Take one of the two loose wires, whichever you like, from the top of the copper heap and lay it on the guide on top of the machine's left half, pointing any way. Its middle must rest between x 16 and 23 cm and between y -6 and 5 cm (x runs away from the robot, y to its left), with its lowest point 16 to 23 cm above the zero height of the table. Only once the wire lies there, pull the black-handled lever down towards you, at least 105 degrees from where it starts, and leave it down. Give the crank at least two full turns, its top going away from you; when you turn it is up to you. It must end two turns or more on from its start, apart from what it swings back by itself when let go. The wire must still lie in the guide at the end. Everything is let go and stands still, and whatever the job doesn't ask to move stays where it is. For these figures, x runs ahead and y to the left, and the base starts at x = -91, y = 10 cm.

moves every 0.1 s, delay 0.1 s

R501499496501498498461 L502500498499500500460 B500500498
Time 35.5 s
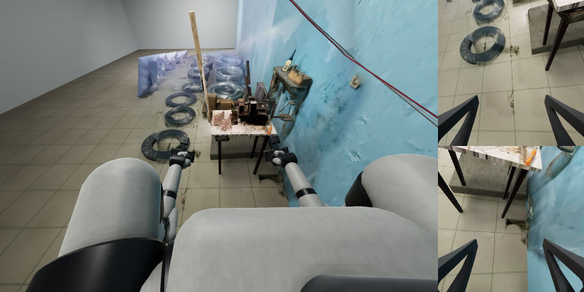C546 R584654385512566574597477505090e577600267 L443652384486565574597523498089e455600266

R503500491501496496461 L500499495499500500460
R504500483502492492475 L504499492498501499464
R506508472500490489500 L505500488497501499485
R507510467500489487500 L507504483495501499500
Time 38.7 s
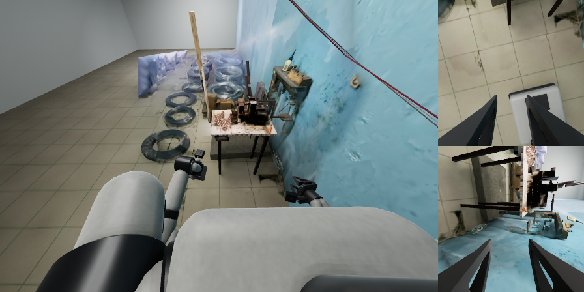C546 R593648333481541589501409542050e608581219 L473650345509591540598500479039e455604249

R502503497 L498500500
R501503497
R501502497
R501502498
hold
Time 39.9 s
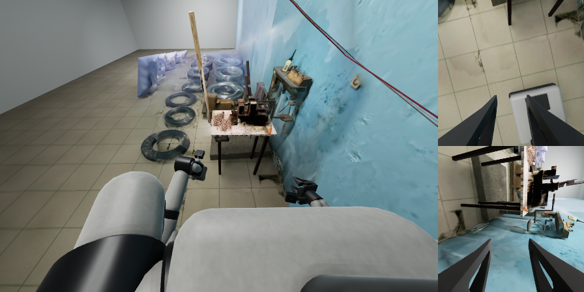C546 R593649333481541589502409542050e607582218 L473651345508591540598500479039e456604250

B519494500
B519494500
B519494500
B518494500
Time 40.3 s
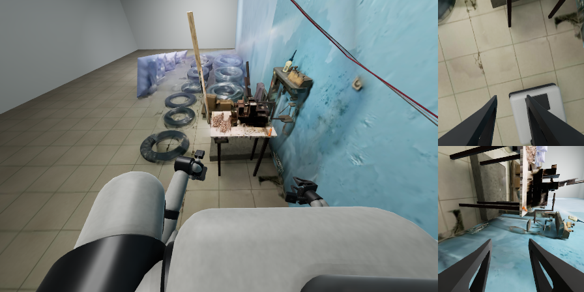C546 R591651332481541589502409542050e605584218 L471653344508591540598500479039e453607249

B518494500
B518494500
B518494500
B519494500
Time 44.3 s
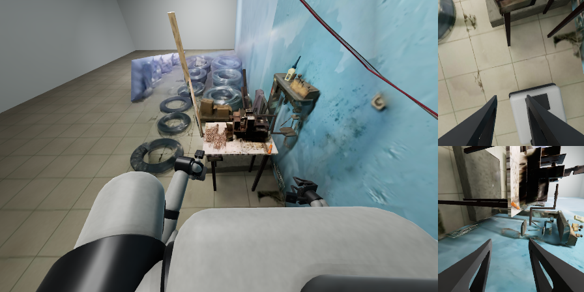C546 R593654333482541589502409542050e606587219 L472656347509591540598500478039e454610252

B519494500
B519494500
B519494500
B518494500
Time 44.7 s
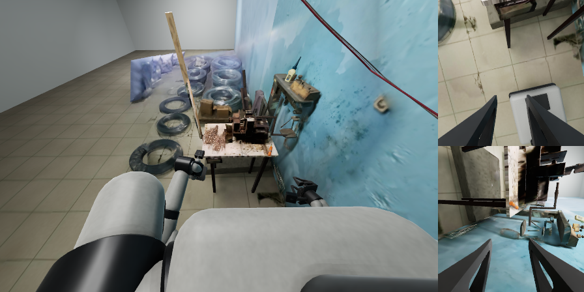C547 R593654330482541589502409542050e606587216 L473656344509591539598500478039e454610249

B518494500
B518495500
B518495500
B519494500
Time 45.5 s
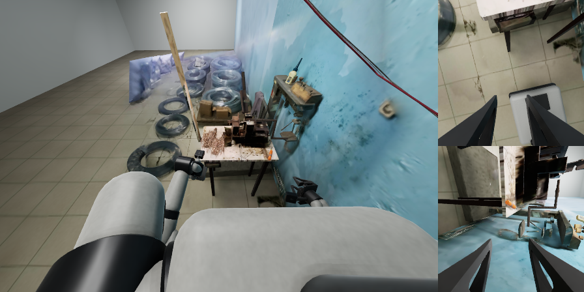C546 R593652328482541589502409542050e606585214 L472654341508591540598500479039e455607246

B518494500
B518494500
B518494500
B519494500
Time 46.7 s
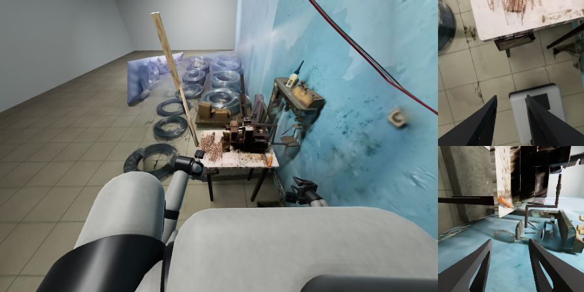C546 R594654335481541589502409542050e608587221 L473656347508591540598500479039e456609252

B519494500
B519494500
B518494500
B518494500
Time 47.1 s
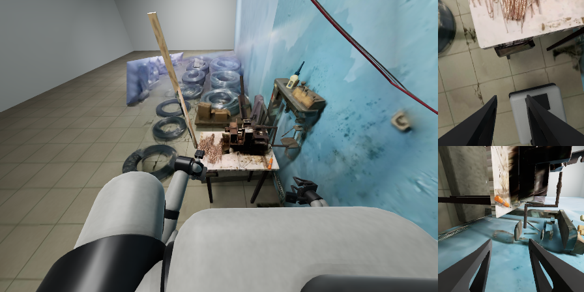C547 R592652332482541589502409542050e605585218 L472655346509591539598500478039e454608251

B518494500
B518494500
B519494500
B519494500
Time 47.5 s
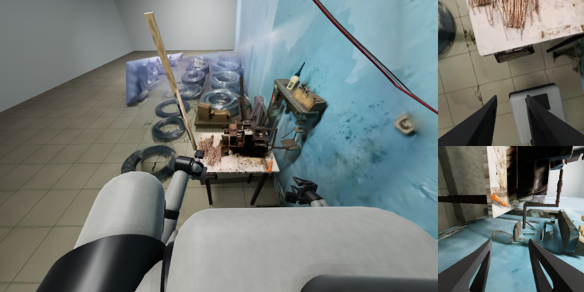C547 R593657334482541589502409542050e606590220 L473659348509591539598500478039e454612253

B519494500
B519494500
B518494500
B518494500
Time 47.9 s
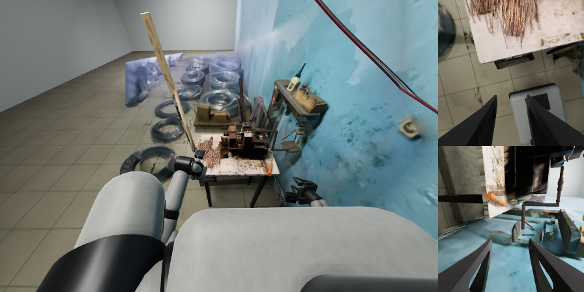C546 R592652334482541589502409542050e605585219 L471654346508591540598500479039e454608251

B518494500
B518494500
B518494500
B519494500
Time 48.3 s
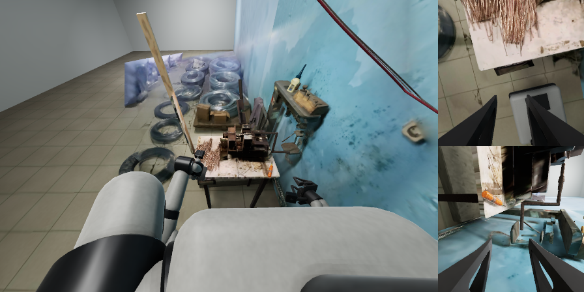C546 R593652332482541589502409542050e607585217 L473654344509591540598500478039e455608250

B519494500
B519494500
B519494500
B518494500
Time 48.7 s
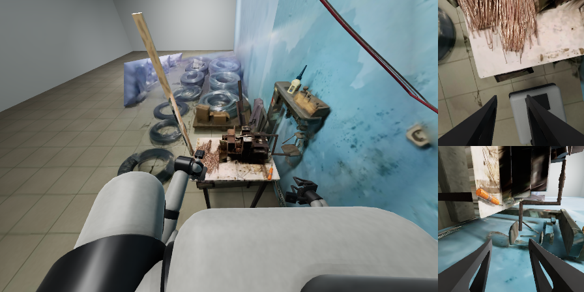C547 R593654334480541589501409542050e608587220 L472656345508591540598500480039e456610250

B518494500
B518494500
B518494500
B518494500
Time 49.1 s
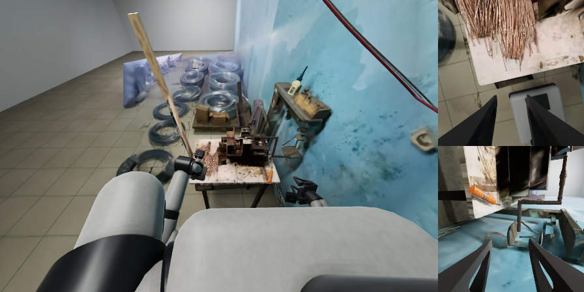C547 R591654334482541589502409542050e605587219 L471656347509591540598500478039e453609252

B518494500
B519494500
B519494500
B519494500
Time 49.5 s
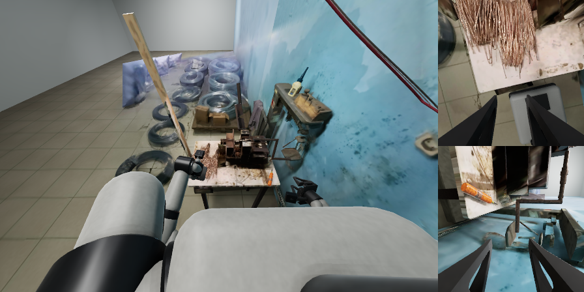C546 R594653336481541589501409542050e609586222 L474655348508591540598500480039e457608253

B519494500
B518494500
B518494500
B518494500
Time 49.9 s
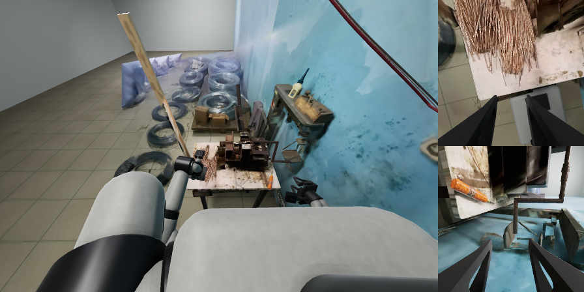C546 R596657334481541589502409542050e610590220 L475659347508591540598500479039e458612252

B518494500
B519494500
B519494500
B519494500
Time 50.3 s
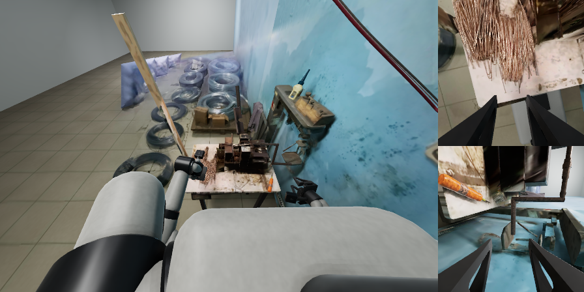C547 R595657329482541589502409542050e607590214 L474659342509591539597500478039e456612247

B519494500
B518494500
B518494500
B518494500
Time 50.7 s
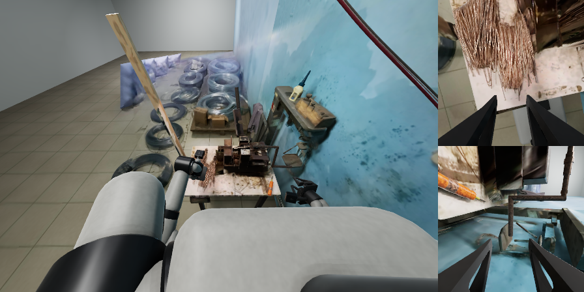C546 R591655334482541589502409542050e604588219 L471657347509591540598500478039e453610252

B518494500
B518494500
B519494500
B519494500
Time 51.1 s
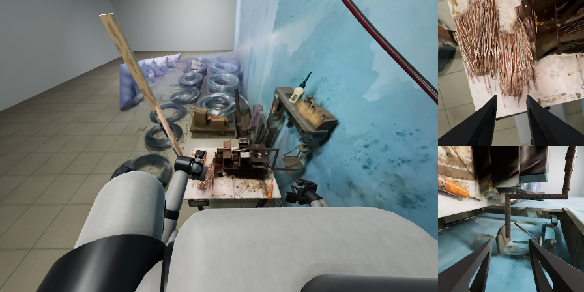C547 R591656329481541589501409542050e606589215 L471658341508591540598500480039e454611246

B519494500
B519494500
B518494500
B518494500
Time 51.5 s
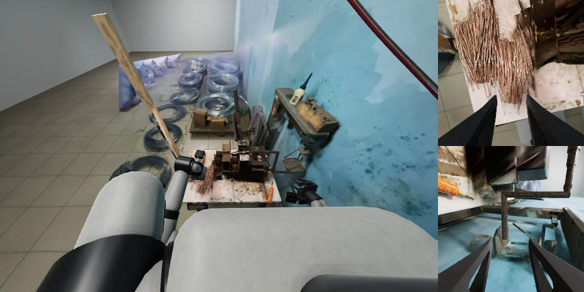C546 R592652335482541589502409542050e605585221 L471655348509591540598500478039e453608253

B518494500
B514496500
B509497500
hold
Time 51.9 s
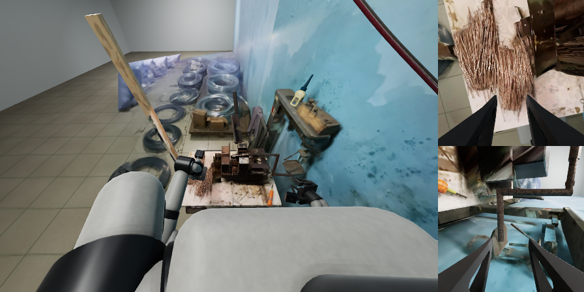C546 R597655334483541590503409542050e608588219 L477657349509591539597500477039e457611254

hold
hold
hold
L503507503501499499500
L506514506503497499500
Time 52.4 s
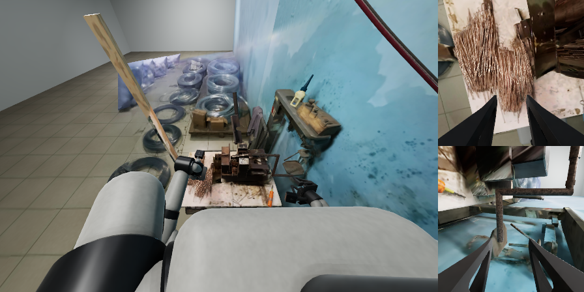C546 R597655334483541590503409542050e608588219 L477657349509591540597500477039e458611254

L509520506503495499500
L511521505503495499500
L509518505503496499500
L506513504503497499500
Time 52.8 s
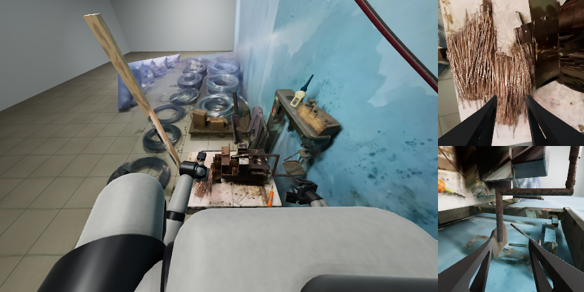C546 R597655334483541590503409542050e608588219 L479664352508589545598500482039e462612253

L505510503502497499500
L503507501e514503497
L503506501e514503497
L506506501501499499500
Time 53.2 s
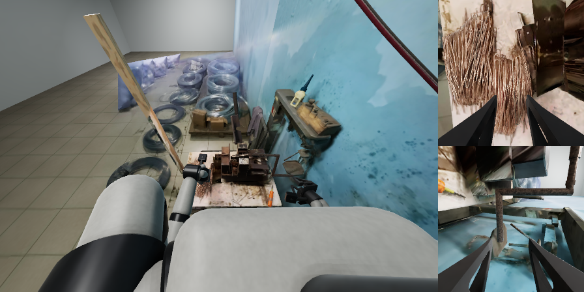C546 R597655334483541590503409542050e608588219 L480668353507588547599500485039e466613253

L505507502
L504508501501498499500
L504508502501498499500
L502505501
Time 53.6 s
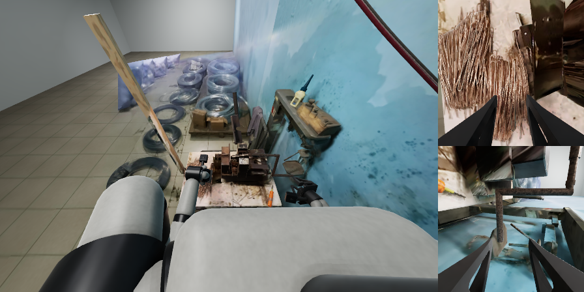C546 R597655334483541590503409542050e608588219 L482670354508587549599499487039e469614252

L500502500
Le506501498
Le506501498
L502501499
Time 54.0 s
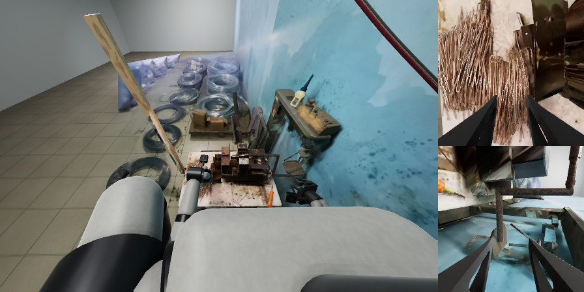C546 R597655334483541590503409542050e608588219 L482671355507587549599499488039e470614252

hold
hold
L500507499500500500491
L500513499500500500491
L500516498500500500494
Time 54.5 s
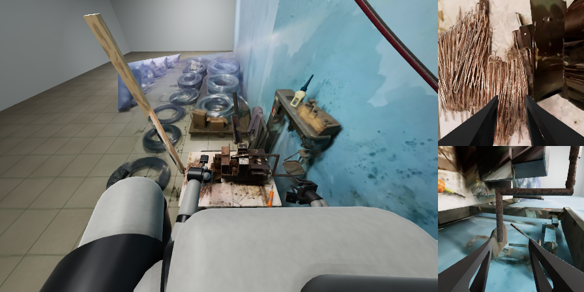C546 R597655334483541590503409542050e608588219 L483672355507587549599499488033e471614252

L499513499
L499510500
L499509501
L499505501500500500470
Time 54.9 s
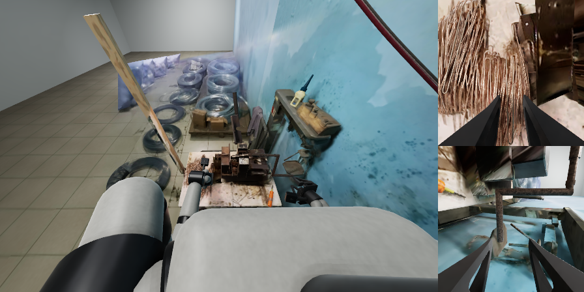C546 R597655334483541590503409542050e608588219 L483677354507587549599499488030e471614252

L499502501500500500470
L496500500500499501484
L498499500500500501494
L499500500500500500494
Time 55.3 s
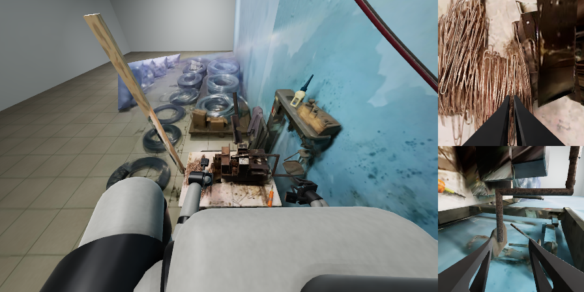C546 R597655334483541590503409542050e608588219 L483678354507587549599499488007e472614252

L498500500500500500494
L499490501
L499480501e503500499
L500466503e503500500
L500459502
L500463503
